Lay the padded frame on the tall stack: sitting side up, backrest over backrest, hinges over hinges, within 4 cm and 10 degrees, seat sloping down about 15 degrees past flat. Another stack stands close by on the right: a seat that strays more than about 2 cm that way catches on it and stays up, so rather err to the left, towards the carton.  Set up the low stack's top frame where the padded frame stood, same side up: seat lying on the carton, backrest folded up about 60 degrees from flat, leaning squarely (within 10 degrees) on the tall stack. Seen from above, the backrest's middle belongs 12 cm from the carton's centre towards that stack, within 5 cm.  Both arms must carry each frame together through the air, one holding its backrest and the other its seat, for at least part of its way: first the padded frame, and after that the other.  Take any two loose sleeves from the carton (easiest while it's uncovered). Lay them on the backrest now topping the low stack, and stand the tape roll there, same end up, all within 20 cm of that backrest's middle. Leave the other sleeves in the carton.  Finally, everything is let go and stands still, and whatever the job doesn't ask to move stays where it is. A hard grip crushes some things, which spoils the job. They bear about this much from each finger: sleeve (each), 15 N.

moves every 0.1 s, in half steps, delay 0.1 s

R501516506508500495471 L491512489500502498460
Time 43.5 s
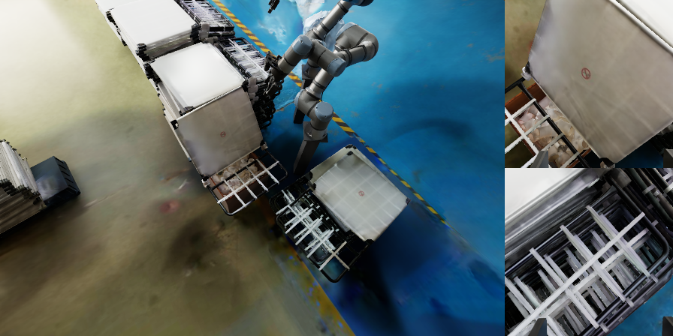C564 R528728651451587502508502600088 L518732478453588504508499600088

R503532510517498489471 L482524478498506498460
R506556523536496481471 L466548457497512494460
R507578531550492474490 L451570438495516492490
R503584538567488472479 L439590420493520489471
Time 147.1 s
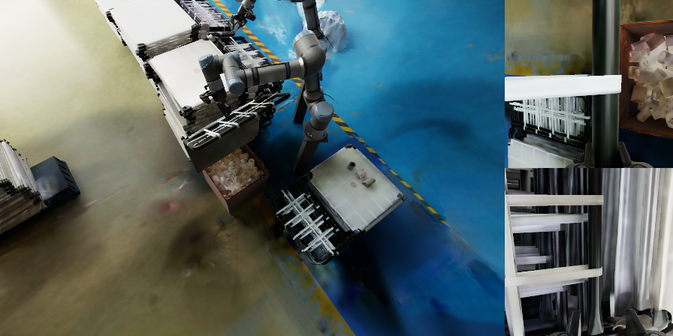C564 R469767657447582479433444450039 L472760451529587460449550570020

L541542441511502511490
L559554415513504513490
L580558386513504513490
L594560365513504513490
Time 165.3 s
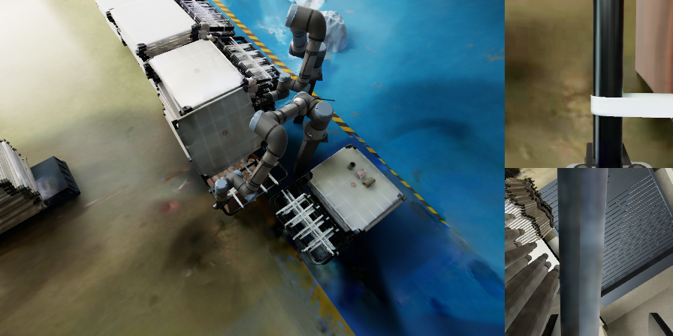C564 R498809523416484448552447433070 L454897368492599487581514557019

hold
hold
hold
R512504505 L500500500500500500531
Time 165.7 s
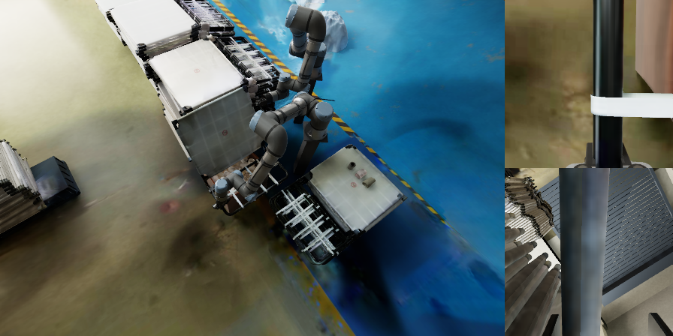C564 R498810523416484448552447433070 L454897368492599487581514557019

R523504512 L500500500500500500531
R544508526 L502486500500500500531
R561510535 L502472502500500500531
R573512542 L503446506500500500522
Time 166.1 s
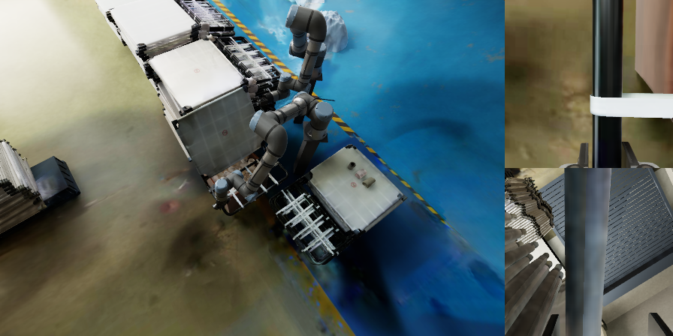C564 R503811525416484448552448433070 L454896368492599487581514557047

R580512547 L505426508500500500506
R573510542 L507404513
R563508538 L509386515
R544504526 L509384515
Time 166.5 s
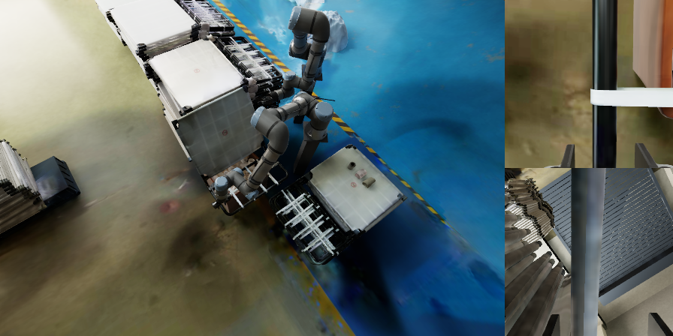C564 R511812530416484448552448433070 L454887369492599487581514557050

R527502516 L509384515
R515500509 L507402513
R508500505 L507418511
R504500500 L505444506
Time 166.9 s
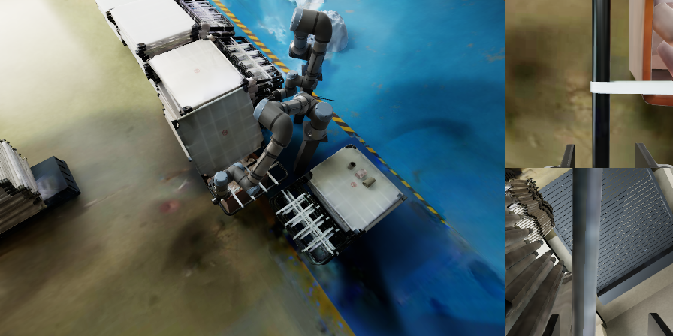C564 R514813532416484448552447433070 L455873371492599487581514557050

L504464504
L502480502
L500488502
L500494500
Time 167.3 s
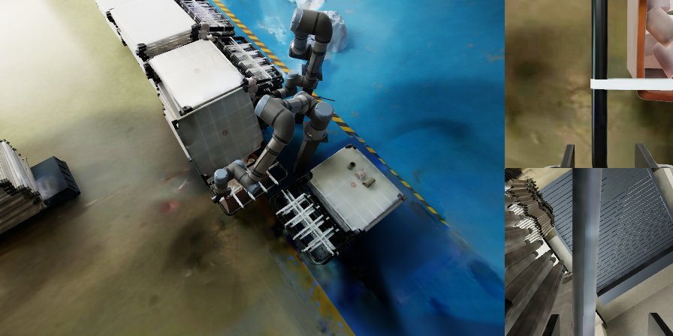C564 R514813532416484448552447433070 L456870371492599487581514557050

hold
hold
hold
hold
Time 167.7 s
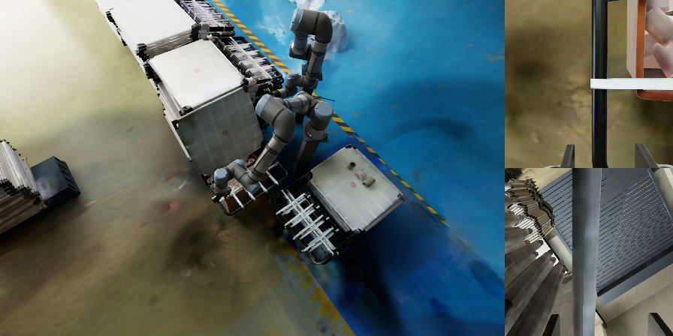C564 R514813532416484448552447433070 L456870371492599487581514557050

hold
hold
hold
hold
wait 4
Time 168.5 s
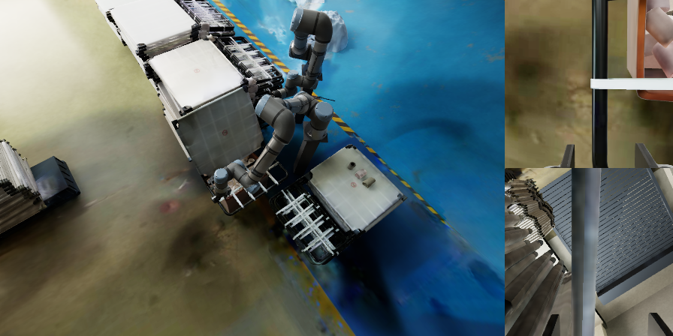C564 R514813532416484448552447433070 L456870371492599487581514557050

hold
hold
hold
hold
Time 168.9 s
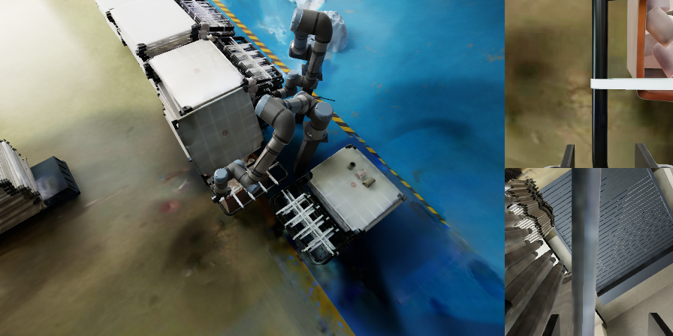C564 R514813532416484448552447433070 L456870371492599487581514557050

hold
hold
hold
hold
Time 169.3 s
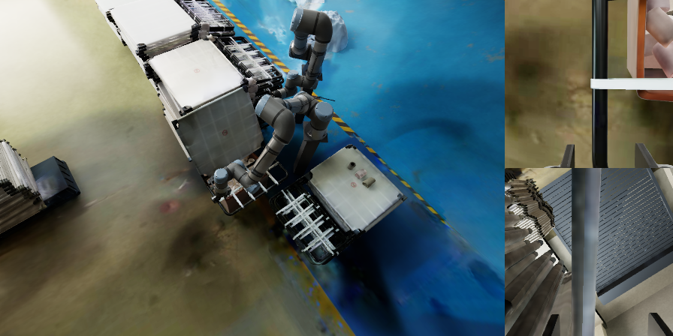C564 R514813532416484448552447433070 L456870371492599487581514557050

hold
hold
hold
hold
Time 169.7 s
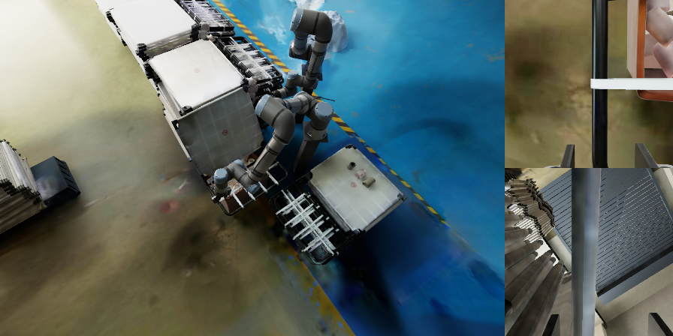C564 R514813532416484448552447433070 L456870371492599487581514557050

done
